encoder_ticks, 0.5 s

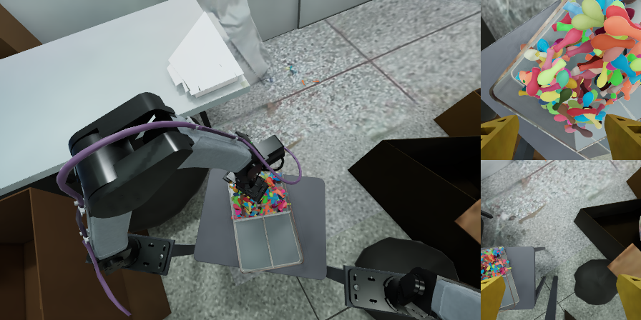R joints -12 77 98 -83 -5 -11, 277 -355 317, 49 -2 -87, 0 -100 2, 93. L joints -50 126 66 -33 0 -22, 222 50 -81, -1 3 -100, -46 -89 -2, 71. Camera 51 0 561, 37 11 -92, 13 -99 -7
1911,2923,3168,1107,1992,1923,93,1481,3478,2802,1678,2044,1794,71

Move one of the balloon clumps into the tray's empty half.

1911,2923,3168,1107,1992,1923,93,1493,3502,2773,1750,2044,1820,71
